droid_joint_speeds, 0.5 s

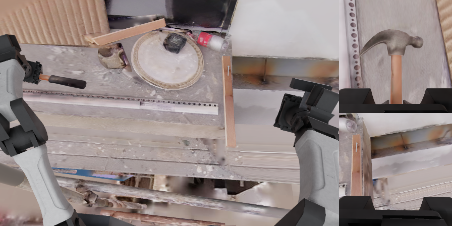R joints -21 89 65 -23 -8 -8, 377 -356 133, 68 -12 -72, -18 -98 0, 26. L joints 29 151 137 -43 -9 -56, 544 520 28, 40 39 -83, 91 -12 39, 23. Camera 24 -22 813, 46 2 -89, 8 -100 1

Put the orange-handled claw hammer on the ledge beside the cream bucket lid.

[0.00, 0.00, 0.00, 0.00, 0.00, 0.00, 0.65, 0.00, -0.03, -0.01, 0.05, 0.01, 0.00, 1.00]
